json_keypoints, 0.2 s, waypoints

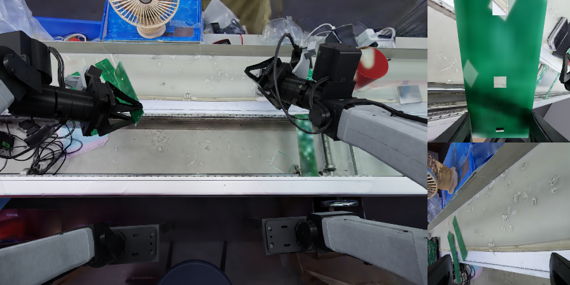R 370 -128 227, 63 59 -51, -12 -57 -81, 75. L 279 166 250, 18 -69 -70, 41 -59 69, 44. Camera 65 10 684, 30 -5 -95, -5 -100 3
{"right": {"points": [294.2, -198.3, 288.2, 375.6, -100.6, 265.8, 364.2, -155.4, 188.5]}, "left": {"points": [257.6, 248.4, 333.7, 292.1, 146.7, 271.5, 265.9, 184.5, 227.5]}}

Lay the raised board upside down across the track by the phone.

{"right": {"points": [313.7, -176.0, 301.9, 385.8, -68.8, 303.0, 375.9, -104.0, 214.5]}, "left": {"points": [250.6, 226.1, 340.5, 290.0, 116.9, 300.2, 270.0, 138.8, 256.2]}}
